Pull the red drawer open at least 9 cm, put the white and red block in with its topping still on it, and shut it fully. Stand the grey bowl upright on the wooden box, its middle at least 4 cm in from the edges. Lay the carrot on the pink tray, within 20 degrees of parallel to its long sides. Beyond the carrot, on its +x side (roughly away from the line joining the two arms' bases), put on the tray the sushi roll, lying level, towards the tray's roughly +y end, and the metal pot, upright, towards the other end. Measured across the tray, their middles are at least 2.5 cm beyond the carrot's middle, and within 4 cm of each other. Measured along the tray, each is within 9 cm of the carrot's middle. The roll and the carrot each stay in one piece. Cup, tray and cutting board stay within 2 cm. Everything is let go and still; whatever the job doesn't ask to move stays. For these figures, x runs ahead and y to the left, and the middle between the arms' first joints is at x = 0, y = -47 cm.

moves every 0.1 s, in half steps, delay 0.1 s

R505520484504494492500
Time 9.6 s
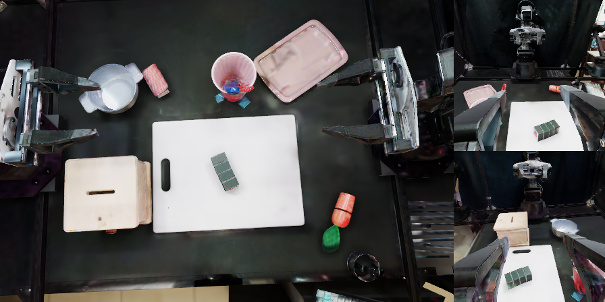C580 R534603284400502493493501600061 L454599282600493507507493400060

R510538467509486482500
R515554449514478475500
R517562441516474471500
R515542457511482481500
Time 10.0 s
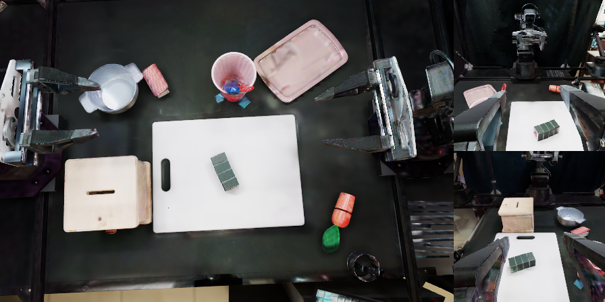C580 R536611278403516484483496599061 L454599282600493507507493400060

R514542461511482479500
R515550457516480473500
R517558449518476467500
R517550447518474469500
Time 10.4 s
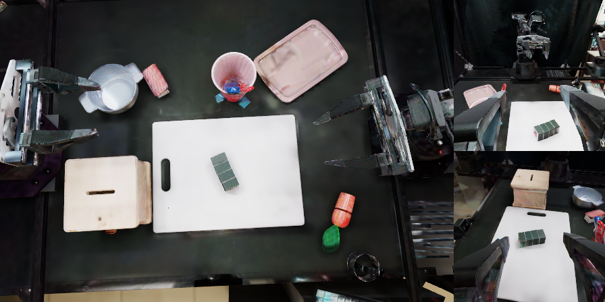C580 R539622271409535476472491595061 L454599282600493507507493400060

R517542451518474469500
R517540453518476469500
R519538455516476469500
R519536455520476471500
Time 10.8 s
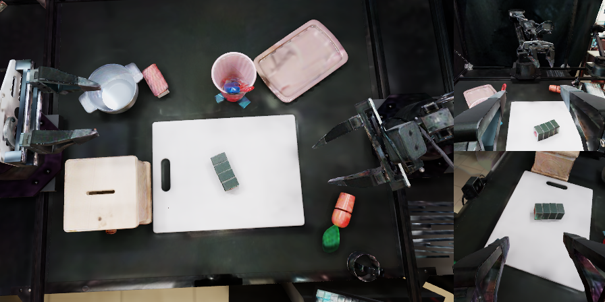C580 R543632264423556469456487589061 L454599282600493507507493400060

R520534459520476471500
R520534459520476471500
R522532461520476471500
R524530461520476471500
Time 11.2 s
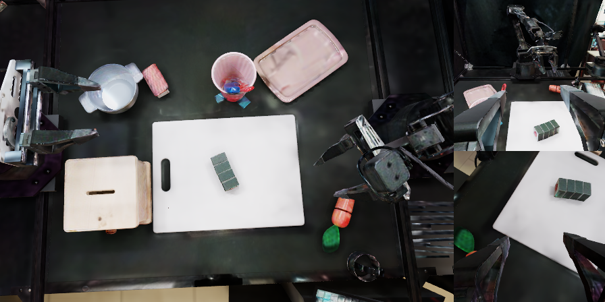C580 R547640259440574469442487580061 L454599282600493507507493400060

R524528461522474473500
R524528463521474475500
R526528463521474475500
R528526466521474475500
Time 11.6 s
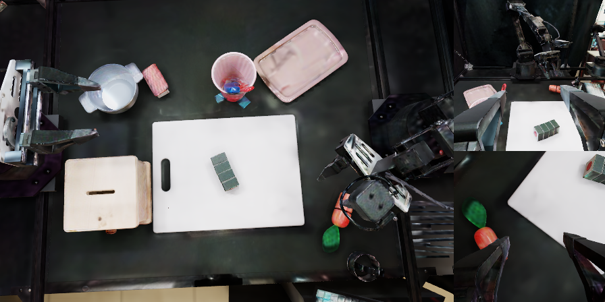C580 R552648254460587473428488569061 L454599282600493507507493400060

R530524466523472475500
R530524468523472475500
R532524468523472475500
R530524468523474477500
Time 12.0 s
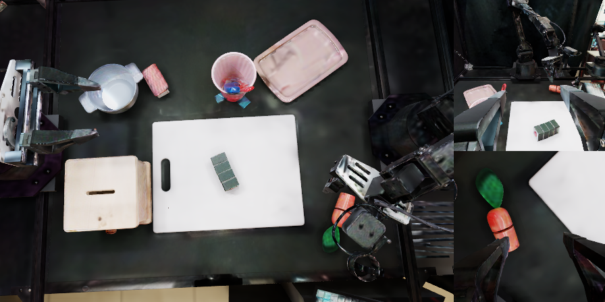C580 R558654250480596483417493555061 L454599282600493507507493400060

R519510475515482487500
R517508479513484489500
R515508479511484489500
R517508479513482489500
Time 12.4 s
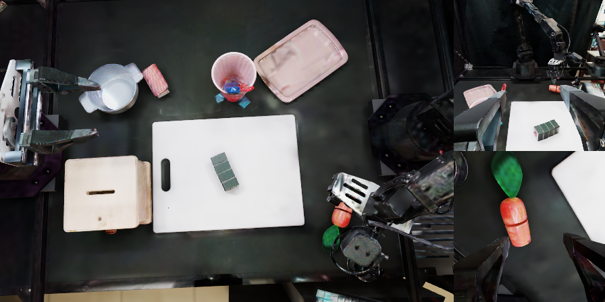C580 R562659247492599492411496546061 L454599282600493507507493400060

R513502479508486492500
R511500481506490494500
R509498482504490496500
R509498484504490496500
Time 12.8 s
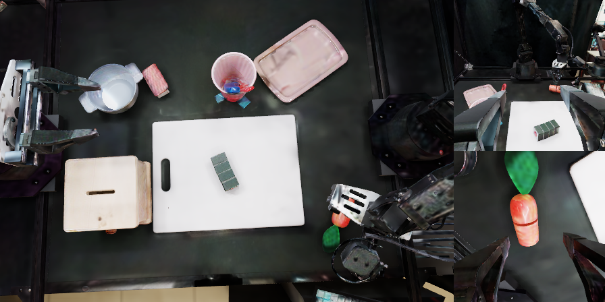C580 R565661246498600498409499541061 L454599282600493507507493400060

R507498484504490496500
R509498482504488496500
R507496484504490496500
R503492486500494500500
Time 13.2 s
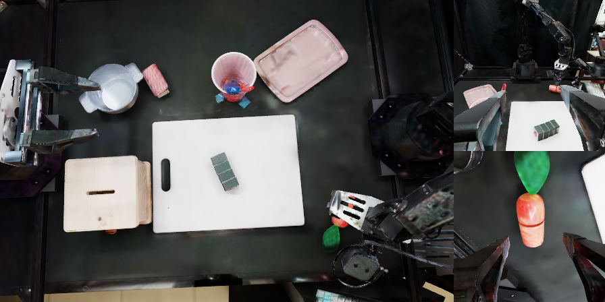C580 R566663245502600502407501536061 L454599282600493507507493400060

R499490488
R499488490
R499488490
R499488490
R499488490
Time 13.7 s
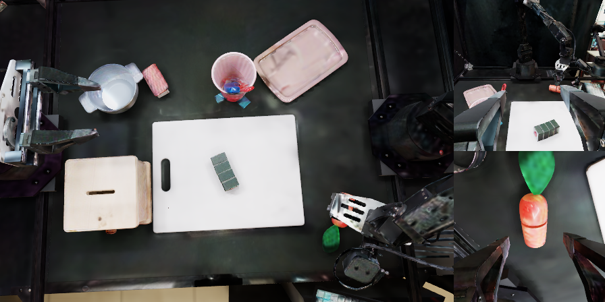C580 R567663244503600503407502536061 L454599282600493507507493400060

R496490494
R498494496
hold
hold
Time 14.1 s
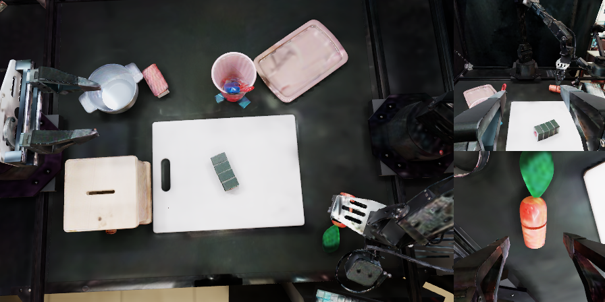C580 R566662243502600502406501535061 L454599282600493507507493400060

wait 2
R500520500
R500544498
R502558502
R508564508
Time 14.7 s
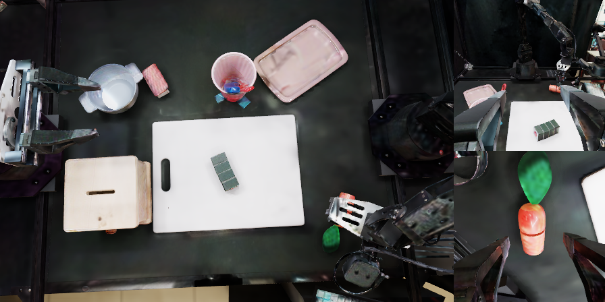C580 R565665242500600500406500535061 L454599282600493507507493400060

R509560511504498496500
R509558511504498496500
R509542513504500496500
R509526513
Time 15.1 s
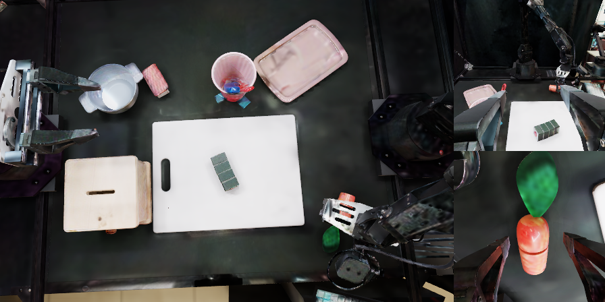C580 R565673242500600500406500534061 L454599282600493507507493400060

R509516513504500496500
R511514513504500496500
R511514515504500496494
R507510510504502496494
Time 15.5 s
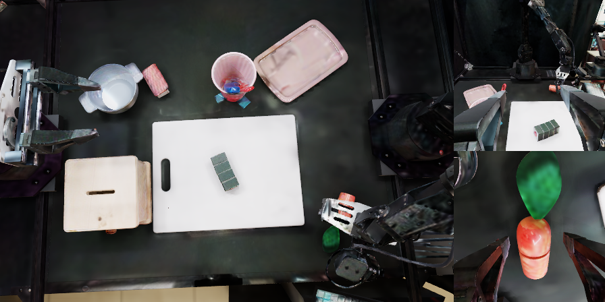C580 R566674242501600501406500534059 L454599282600493507507493400060

R504506506502502498488
R502502502502500498488
R502500502500500500488
R500500502500500500488
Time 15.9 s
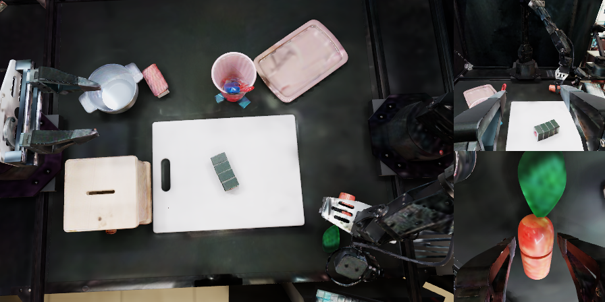C580 R566675243502600502406501534043 L454599282600493507507494400060

R500500500500500500488
R500498498500500500488
R500498498500500500488
R498498500500500500488
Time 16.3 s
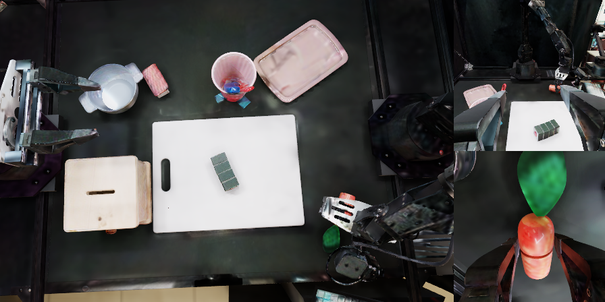C580 R566675243502600502406501534036 L454599282600493507507494400060

R498498500500500500494
R498498498498500502494
R498498498500500502494
R498500500500500500504
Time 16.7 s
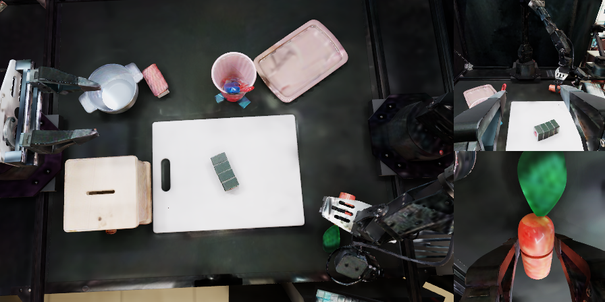C580 R566675243502600502406501534036 L454599282600493507507494400060

R498480506
R497458510
R495438514
R491428514
R490448507
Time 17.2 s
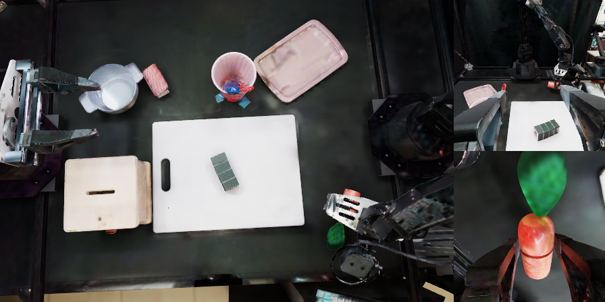C580 R567667246503600503406502534036 L454599282600493507507494400060

R490474501
R490488497
R490492495
R490492495
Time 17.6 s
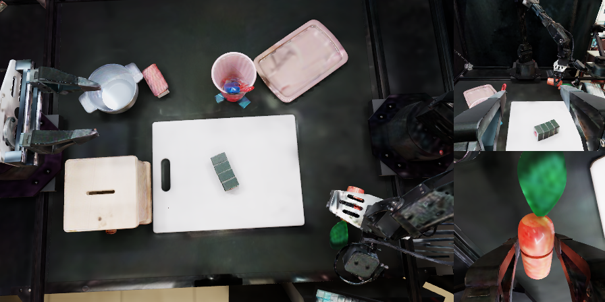C580 R567665246503600503406502534036 L454599282600493507507494400060

R490492495
R494496498
R496498500
hold
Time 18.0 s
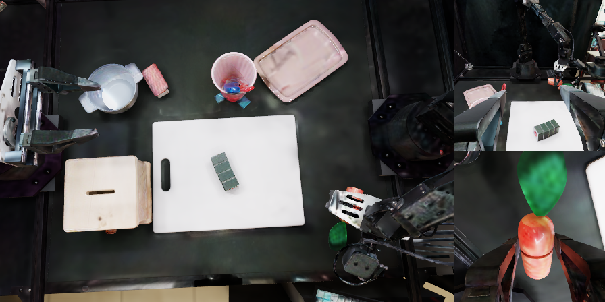C580 R566664246502600502406501534036 L454599282600493507507494400060

hold
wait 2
R498498528500504500500 L501510480506508508500
R495496558500508500500 L502522462509514517500
R493498582500514500500 L503526446515520523500
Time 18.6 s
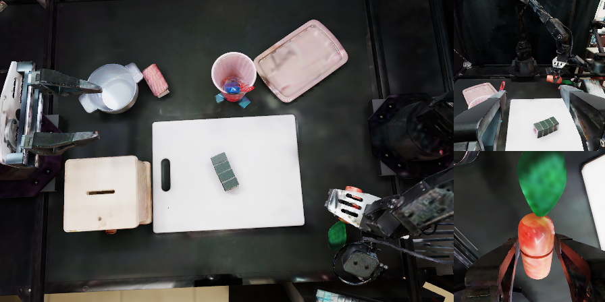C580 R565662249501600501406501535036 L454602280600499503503496400060

R497502592502514498500 L504522440518524527500
R499504588502514496500 L504520440520524529495
R503504584502514496500 L501520442520524529495
R503506578502512496500 L501518446522524529495
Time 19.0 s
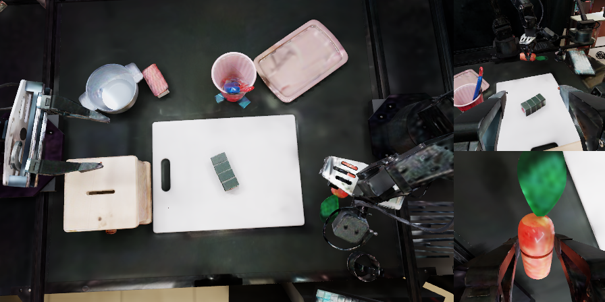C580 R562661263500600500410500543036 L454609269598518489488507401057

R504508574502512496500 L503516448522522527500
R504510572502512494500 L503516452524522527500
R504510570502512494500 L501518454524522527500
R506510570502514494500 L501516456524522527500
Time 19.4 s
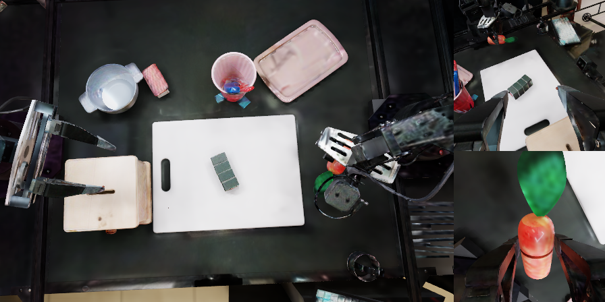C580 R560661275500600500413500549036 L454614260590539480471517406054

R506512566500514494500 L500514458522522527500
R508512567500512496500 L500512460522522527500
R508512565500512496500 L498514460522522527500
R508512565500512494500 L498514462522522527494
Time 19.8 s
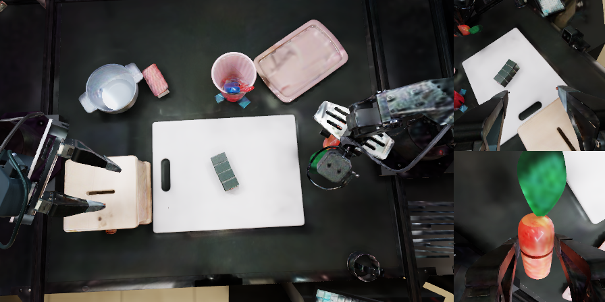C580 R560661287500600500416500554036 L453620253577559476455524414054

R506512562500514494500 L498514462522522527494
R506512564500514494500 L498514464525520525495
R502512564500514496500 L496514464525520525500
R500510566498514496500 L496512464525522525500
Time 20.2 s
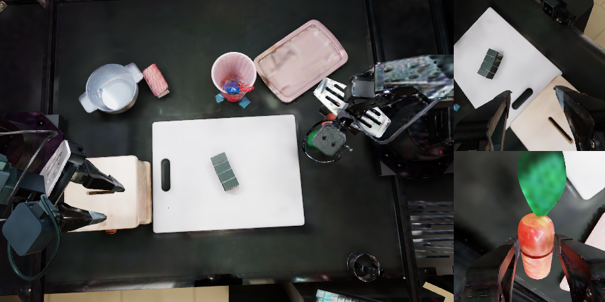C580 R560662298501600500420501561036 L452626247561576477439527425048

R496508568498512498500 L496512466527522526500
R496508572498514498500 L496514468527520524500
R496510574498514498500 L494512468527520524500
R495510578498516498500 L494512470527520522500
